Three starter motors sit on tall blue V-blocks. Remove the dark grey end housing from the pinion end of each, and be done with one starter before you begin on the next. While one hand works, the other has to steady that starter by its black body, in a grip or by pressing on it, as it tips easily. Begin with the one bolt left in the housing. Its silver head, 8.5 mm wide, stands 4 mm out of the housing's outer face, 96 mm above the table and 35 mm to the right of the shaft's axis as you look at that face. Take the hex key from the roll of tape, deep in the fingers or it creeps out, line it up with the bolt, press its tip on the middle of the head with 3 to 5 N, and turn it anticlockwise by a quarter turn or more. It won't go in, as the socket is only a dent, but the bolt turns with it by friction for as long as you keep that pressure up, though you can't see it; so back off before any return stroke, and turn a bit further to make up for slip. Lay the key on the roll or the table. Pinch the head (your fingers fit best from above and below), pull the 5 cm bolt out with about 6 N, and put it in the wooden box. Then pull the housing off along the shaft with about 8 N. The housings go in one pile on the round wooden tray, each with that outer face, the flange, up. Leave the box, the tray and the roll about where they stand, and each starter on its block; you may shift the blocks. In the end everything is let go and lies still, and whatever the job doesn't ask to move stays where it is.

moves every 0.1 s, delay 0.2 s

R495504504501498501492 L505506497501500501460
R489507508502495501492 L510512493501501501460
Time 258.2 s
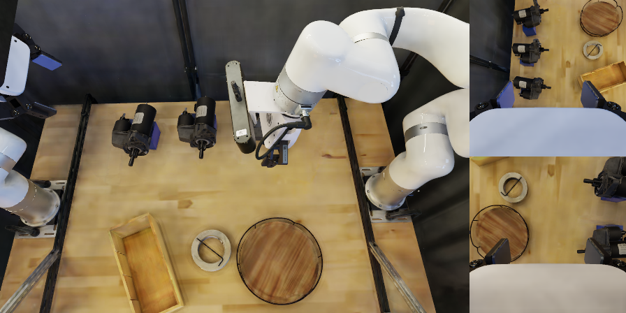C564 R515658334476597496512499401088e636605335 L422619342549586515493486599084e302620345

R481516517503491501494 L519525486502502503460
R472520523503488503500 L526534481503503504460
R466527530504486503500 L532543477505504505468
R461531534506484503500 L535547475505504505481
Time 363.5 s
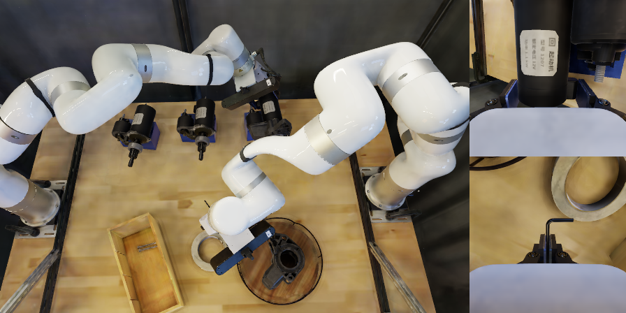C564 R485729313481595525580500560003e580613333 L526727411548587490587454516076e407649364

hold
hold
R499502492
R498504484
R496507473
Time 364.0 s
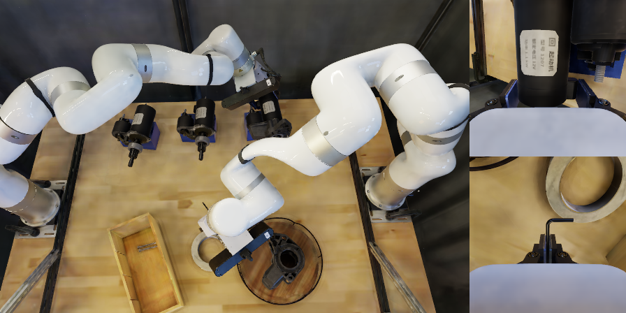C564 R484730312481595525580500560003e578614332 L526727411548587490587454516076e407649364

R495508465
R495511465
R495512470
R497515480
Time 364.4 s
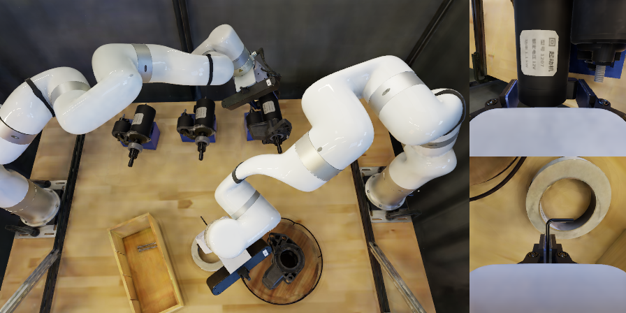C564 R483733299481595525580501560003e574617329 L526727411548587490587454516076e407649364

R498516487
R499519495
R500520499
R501518500
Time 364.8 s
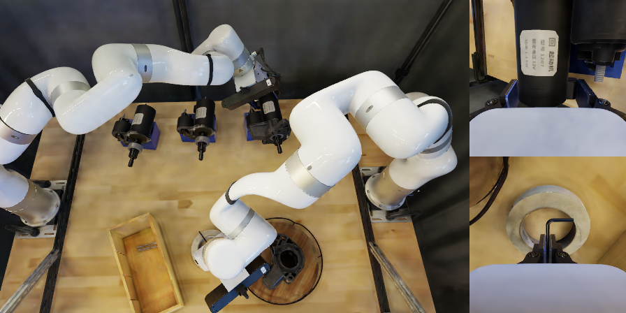C564 R481739293480595525580501560003e570621325 L526727411548587490587454516076e407649364

R501516500
R500510500499499499514
R501504500500499499513
R501501500500500500510
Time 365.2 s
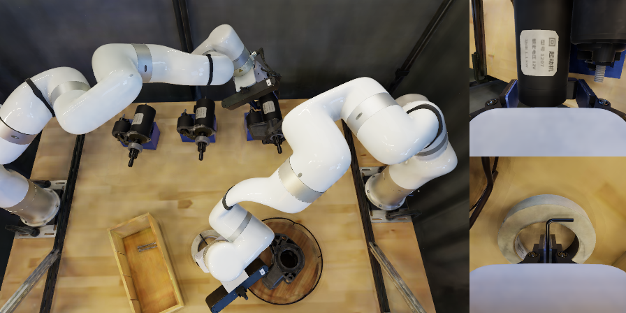C564 R481745293481595524579500561005e567624325 L526727411548587490587454516076e407649364

hold
hold
hold
hold
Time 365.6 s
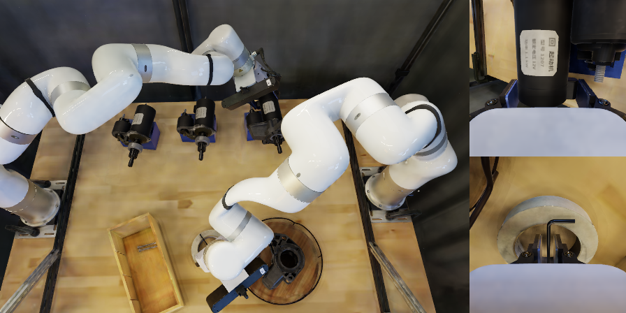C564 R482746293481595524579500561015e568623325 L526727411548587490587454516076e407649364

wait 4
R500491500
R500482500
R505474508498501501500
R513470517496502501500
R523469532494504501500
R530470539492504502500
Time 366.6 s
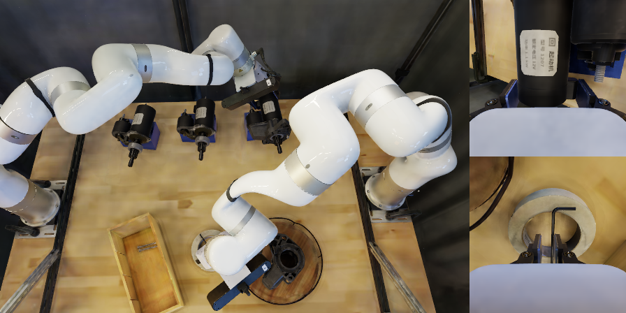C564 R484737297481596522580502559015e575618329 L526727411548587490587454516076e407649364

R535470544492505502500
R536470543492505501500
R535471542492504501500
R534472543493505502500
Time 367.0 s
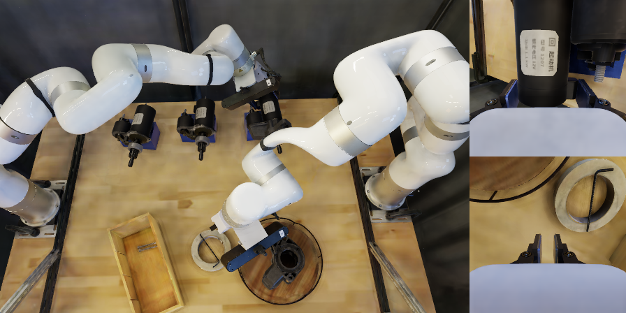C564 R497724315481598510584512553015e595607335 L526727411548587490587454516076e407649364

R536475545493506503500
R536477547492507504500
R536484547493509504500
R536489546493509505500
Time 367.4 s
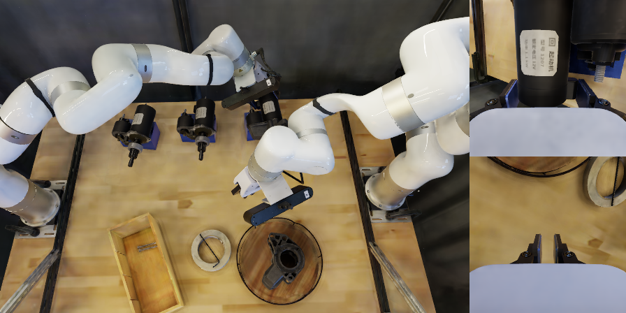C564 R511713333478597499587521545015e618603335 L526727411548587490587454516076e407649364

R536500542493509505500
R534507539494510505500
R534519535495511506500
R534526534496512507500
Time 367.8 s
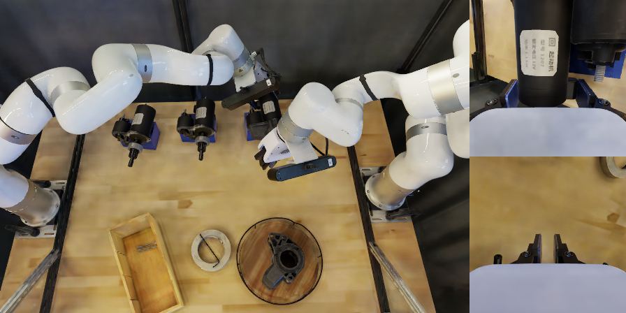C564 R526712351470595493590531532015e636605335 L526727411548587490587454516076e407649364

R535530529496511505500
R531527526496510505500
R522520518497507504500
R516515511497506502500
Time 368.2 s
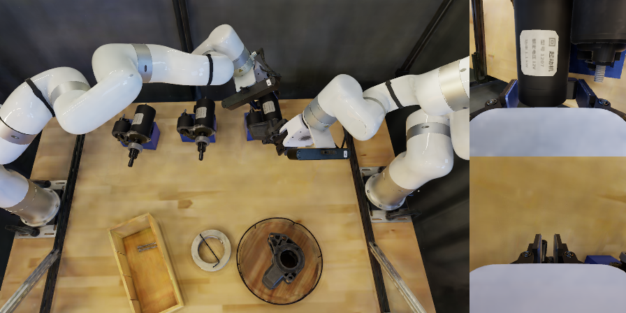C564 R538722364459591494589542517015e643607336 L526727411548587490587454516076e407649364

R508507505498503501500
R503503501
hold
hold
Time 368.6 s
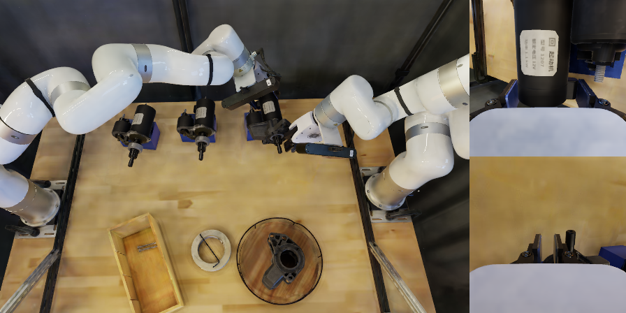C564 R542726367456590494589544511015e644607338 L526727411548587490587454516076e407649364

hold
R500500507501499500500
R499501514
R498500515
R499500514
